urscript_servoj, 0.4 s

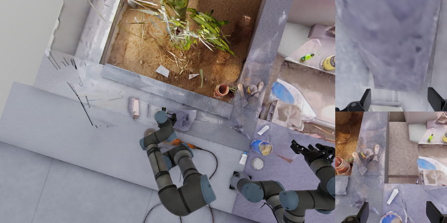R joints -71 -53 -111 -77 81 15, 379 -360 425, 50 1 -87, 2 -100 0, 87. L joints -46 -74 -147 -48 90 129, 293 401 47, 0 0 -100, -100 -8 0, 87. Camera 282 353 1422, 5 2 -100, 30 -95 0
servoj([-1.2433, -0.9306, -1.9412, -1.3388, 1.4196, 0.2616]) # right
rq_move(2) # right
servoj([-0.8014, -1.2981, -2.5713, -0.8408, 1.5710, 2.2509]) # left
rq_move(1) # left

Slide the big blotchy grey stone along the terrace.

rq_move(0) # right
servoj([-0.8000, -1.3193, -2.5797, -0.8101, 1.5709, 2.2503]) # left
rq_move(0) # left
